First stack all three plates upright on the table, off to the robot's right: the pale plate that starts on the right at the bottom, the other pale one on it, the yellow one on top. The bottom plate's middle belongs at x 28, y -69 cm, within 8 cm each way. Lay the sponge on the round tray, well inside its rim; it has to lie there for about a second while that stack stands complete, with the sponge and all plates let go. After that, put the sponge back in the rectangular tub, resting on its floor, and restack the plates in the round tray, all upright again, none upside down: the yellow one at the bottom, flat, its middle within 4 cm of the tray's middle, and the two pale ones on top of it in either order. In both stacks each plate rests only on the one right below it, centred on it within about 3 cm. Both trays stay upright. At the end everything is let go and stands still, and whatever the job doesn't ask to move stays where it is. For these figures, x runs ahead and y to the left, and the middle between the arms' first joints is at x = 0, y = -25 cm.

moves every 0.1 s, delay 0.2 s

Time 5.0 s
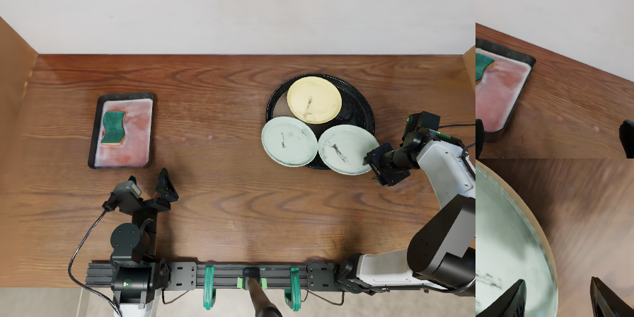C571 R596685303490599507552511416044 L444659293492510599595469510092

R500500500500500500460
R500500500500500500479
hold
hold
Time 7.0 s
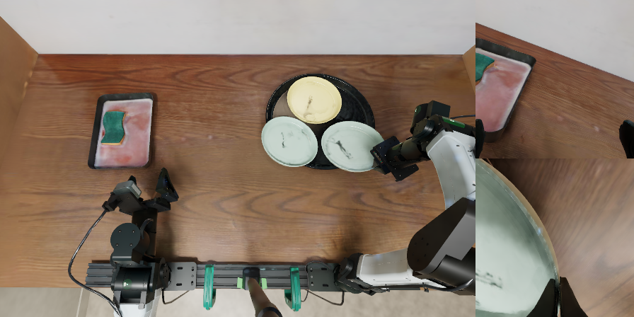C571 R596676303489599503552509415003 L444659293492510599595469510092

R501491504503500499497
R500494502
R500497501
hold
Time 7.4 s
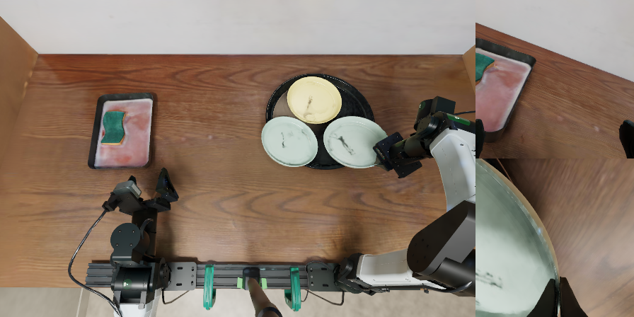C571 R597674305490599506552511416003 L444659293492510599595469510092

hold
hold
R511496492502500501497
R522493483503500502497
R539495468506499504497
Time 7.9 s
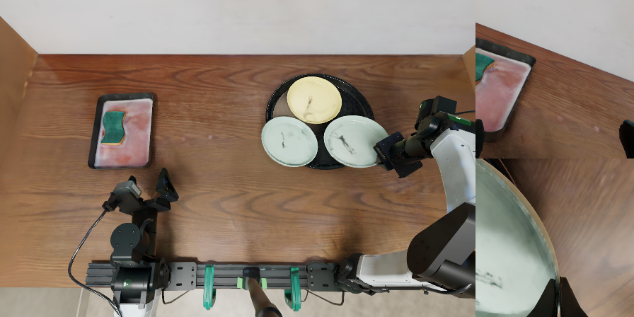C571 R597673305490599507552511416003 L444659293492510599595469510092

R549501457507497506497
R551515449507494509497
R548526448507491510497
R543536451509489511497
